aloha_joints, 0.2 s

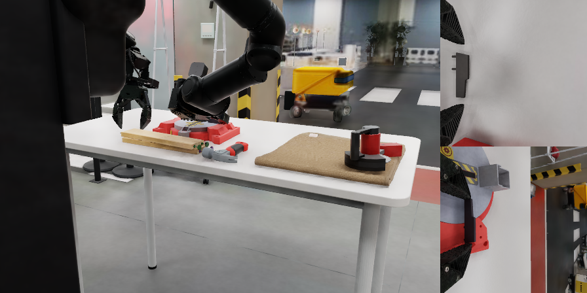R joints -53 -25 103 -92 -76 -18 -68, 521 -22 51, 89 3 -46, 3 -100 0, 65. L joints -72 30 -92 -38 146 75 53, 419 270 2, -26 -2 -97, 8 -100 0, 83. Camera -664 -673 349, 85 46 -27, 47 -88 0
[-1.263, 0.521, -1.609, -0.657, 2.543, 1.303, 0.928, 0.88, -0.933, -0.443, 1.798, -1.597, -1.321, -0.313, -1.193, 0.69]

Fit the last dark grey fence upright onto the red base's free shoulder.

[-1.258, 0.523, -1.608, -0.666, 2.542, 1.296, 0.929, 0.80, -0.933, -0.443, 1.798, -1.597, -1.321, -0.313, -1.193, 0.58]
